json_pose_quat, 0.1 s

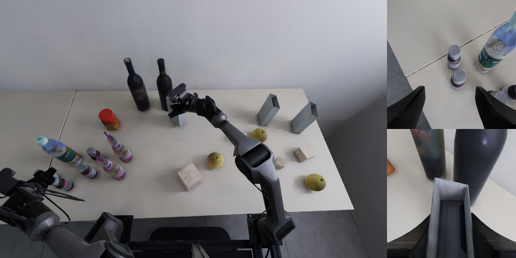R 509 70 173, 52 54 -66, 72 -70 0, 39. L 124 515 237, 34 55 -76, 85 -52 0, 64. Camera -3 9 861, 48 -3 -88, -1 -100 2
{"right": {"position": [0.509, 0.070, 0.173], "rotation": [0.163, -0.839, -0.355, -0.378], "gripper": 0.039}, "left": {"position": [0.124, 0.515, 0.237], "rotation": [0.169, -0.819, -0.459, -0.301], "gripper": 0.064}}

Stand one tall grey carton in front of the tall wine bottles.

{"right": {"position": [0.514, 0.104, 0.166], "rotation": [0.188, -0.808, -0.411, -0.379], "gripper": 0.034}, "left": {"position": [0.125, 0.515, 0.237], "rotation": [0.168, -0.819, -0.458, -0.301], "gripper": 0.065}}
